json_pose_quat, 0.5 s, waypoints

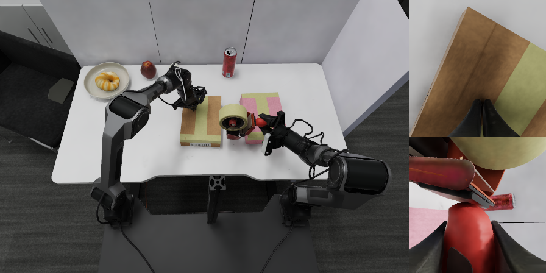R 271 -199 164, 75 56 -35, 44 -4 90, 33. L 391 54 73, 8 -18 -98, 41 -89 19, 0. Camera -187 14 934, 46 -1 -89, 0 -100 1
{"right": {"position": [0.271, -0.199, 0.164], "rotation": [0.178, 0.476, 0.669, 0.542], "gripper": 0.033}, "left": {"position": [0.391, 0.054, 0.073], "rotation": [0.095, 0.973, 0.211, 0.021], "gripper": 0.000}}

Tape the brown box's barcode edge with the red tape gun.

{"right": {"position": [0.266, -0.176, 0.184], "rotation": [0.174, 0.444, 0.670, 0.569], "gripper": 0.000}, "left": {"position": [0.388, 0.055, 0.063], "rotation": [0.085, 0.974, 0.211, 0.011]}}
